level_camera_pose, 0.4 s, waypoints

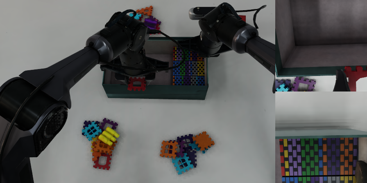R 130 779 455, 2 97 23, 100 0 -6, 2. L -63 736 359, 0 100 0, 100 0 -6, 47. Camera 856, -8 91 40, 100 8 0
R533695364502597523600500494002 L484684340500600500600500494047

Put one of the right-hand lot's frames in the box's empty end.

R533695364501597523600500494000 L486686361503599510600498494035
